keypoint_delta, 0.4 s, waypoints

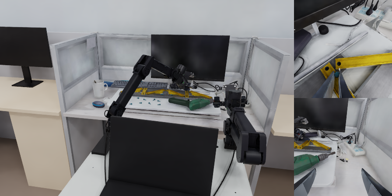R 459 482 1133, 21 11 97, 98 -11 -19, 88. L 296 547 1455, 57 63 52, 67 1 -74, 9. Camera 593, 0 39 92, 100 -1 0

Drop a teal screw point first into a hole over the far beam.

R500500500 L503495500495496508507497494
